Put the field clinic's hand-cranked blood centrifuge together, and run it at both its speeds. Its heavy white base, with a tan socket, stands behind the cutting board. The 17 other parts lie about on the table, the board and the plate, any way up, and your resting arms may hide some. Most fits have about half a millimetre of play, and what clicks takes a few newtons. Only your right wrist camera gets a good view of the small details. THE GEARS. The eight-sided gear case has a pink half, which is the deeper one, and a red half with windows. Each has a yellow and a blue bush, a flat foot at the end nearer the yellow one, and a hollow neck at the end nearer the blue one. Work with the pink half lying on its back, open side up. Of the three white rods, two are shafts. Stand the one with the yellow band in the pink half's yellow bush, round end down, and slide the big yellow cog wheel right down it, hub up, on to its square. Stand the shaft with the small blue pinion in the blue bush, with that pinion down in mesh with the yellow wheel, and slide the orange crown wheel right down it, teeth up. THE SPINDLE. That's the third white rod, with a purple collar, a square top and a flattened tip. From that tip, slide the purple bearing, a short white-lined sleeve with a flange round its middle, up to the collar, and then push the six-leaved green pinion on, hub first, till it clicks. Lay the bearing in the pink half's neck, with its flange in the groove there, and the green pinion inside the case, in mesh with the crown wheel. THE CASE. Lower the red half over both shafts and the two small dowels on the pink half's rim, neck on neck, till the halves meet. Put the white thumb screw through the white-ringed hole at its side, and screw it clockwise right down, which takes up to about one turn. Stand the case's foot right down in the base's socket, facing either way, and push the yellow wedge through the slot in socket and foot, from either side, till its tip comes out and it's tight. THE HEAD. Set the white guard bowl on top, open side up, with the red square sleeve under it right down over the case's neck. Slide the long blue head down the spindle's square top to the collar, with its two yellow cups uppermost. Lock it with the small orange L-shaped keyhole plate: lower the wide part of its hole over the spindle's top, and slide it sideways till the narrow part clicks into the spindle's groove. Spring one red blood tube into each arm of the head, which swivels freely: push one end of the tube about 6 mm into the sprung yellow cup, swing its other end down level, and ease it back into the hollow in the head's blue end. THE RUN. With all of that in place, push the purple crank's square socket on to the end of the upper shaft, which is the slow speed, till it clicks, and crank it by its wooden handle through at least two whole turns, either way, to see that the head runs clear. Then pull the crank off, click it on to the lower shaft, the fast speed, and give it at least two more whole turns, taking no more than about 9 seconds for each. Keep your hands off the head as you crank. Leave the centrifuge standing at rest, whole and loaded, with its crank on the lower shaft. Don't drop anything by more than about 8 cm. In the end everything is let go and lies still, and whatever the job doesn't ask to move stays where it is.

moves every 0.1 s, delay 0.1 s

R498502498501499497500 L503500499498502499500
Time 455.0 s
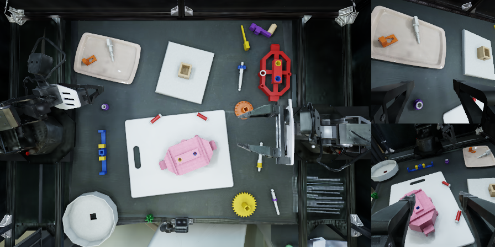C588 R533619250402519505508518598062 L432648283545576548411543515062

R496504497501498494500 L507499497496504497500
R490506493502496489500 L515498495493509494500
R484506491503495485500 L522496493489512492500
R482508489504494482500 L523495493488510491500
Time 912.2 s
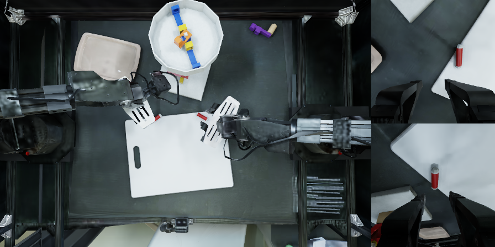C588 R518664261473595515450499414033 L463661266493600494443501582035

R497522504 L530509486499498501500
R498518504 L528510487
R499514504 L524512488
R501510504 L514510492
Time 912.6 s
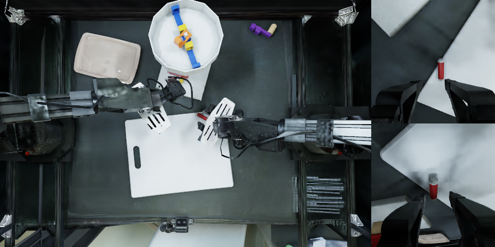C588 R517670261473595514450499413033 L473663263493600494441501581035

R500507505 L507513495
R501505505 L503515497
R501505505 L502516498
R501504505 L500512498
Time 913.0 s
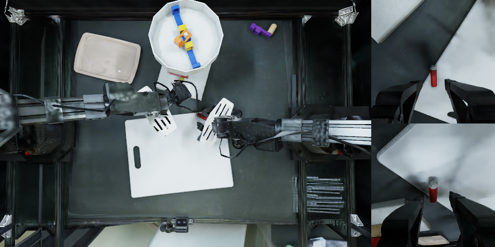C588 R516672261473595514450499413033 L476666261493600494441501581035

R501503504 L498511498
R501503504 L497512498
R501503505 L497514498
R502503505500502499468 L495515497
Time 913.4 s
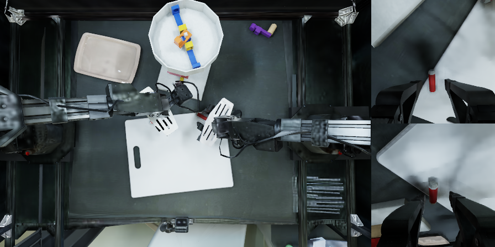C588 R516672261473595514450499413033 L477668261494600494441501581035

R501502505500502499468 L494514497
R501503504500502499481 L493512497
R501502504500502499490 L493510498
R501502504500501499491 L494509498
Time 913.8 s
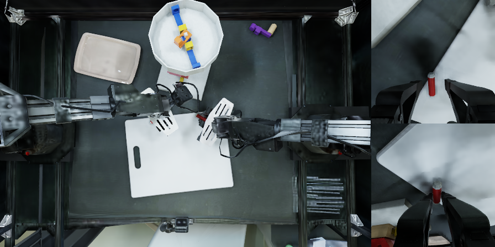C588 R516672261473595515450499414011 L478671261494600494441501581035

R501502504500501499491 L494508498
R501502504 L494507498499499503464
R501502504 L494507498499499502464
R501502504 L494506498499500502479
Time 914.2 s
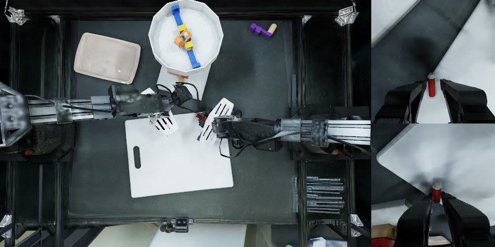C588 R516672261473595515449499414011 L477671261494600494441501581016

R501502504 L494506498499500502490
R501502504 L494506498499500502490
R501502504 L494506499499500502490
R501502504 L494506499
R501502504 L494506499
R501502504 L494506499
R501502504 L494506499
R501502504 L494506499
R501502504 L494506499
R501502504 L494506499
R500502504 L494506499
R501502504 L494506499
R501502504 L494506499
R501502504 L494506499
R501502504 L494506499
R501502504 L494506499
R501502504 L494506499
R501502504 L494506499
R501502504 L494506499
R501503504 L494506499
R501502504 L494506499
R501502504 L494506499
R501502504 L494506499
R501502504 L494506499
R501497504 L494506499500500502508
R500491503 L494506499
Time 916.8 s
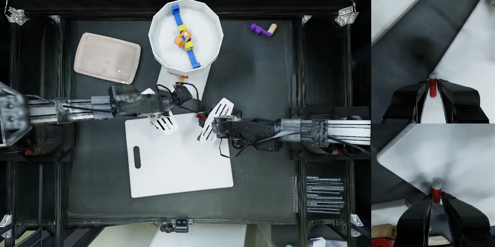C588 R516672261473595515449499414011 L477671261494600493440502580011

R499477502 L494506499500500502516
R496462501499501502491 L494506499500500502516
R494468501499501503491 L494506499500500502510
R495466502498503502491 L494505499
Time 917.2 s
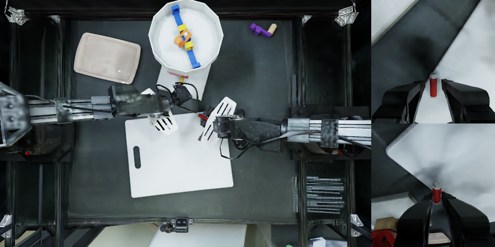C588 R518665261475596514449499414011 L477672261494600494440501580026

R494461504497505501491 L494505498
R495459505497506501491 L494505498
R494457507496507501491 L494504498
R494455508495507501491 L494503498
